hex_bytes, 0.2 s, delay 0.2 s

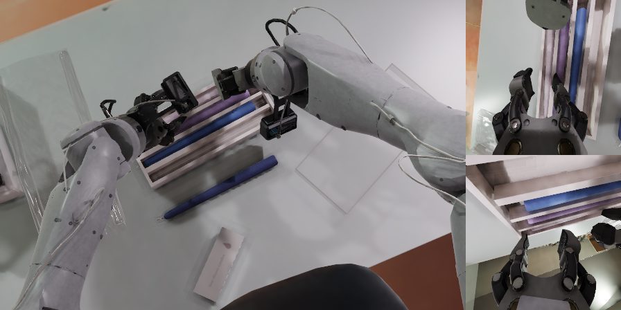R -1 1236 411, -42 89 20, -84 -29 -46, 61. L -113 1234 350, 44 73 53, 55 26 -80, 36. Camera 1288, 0 98 21, 100 0 0

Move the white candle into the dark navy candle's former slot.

8017F48228008008008097EE80B814800800800B2B
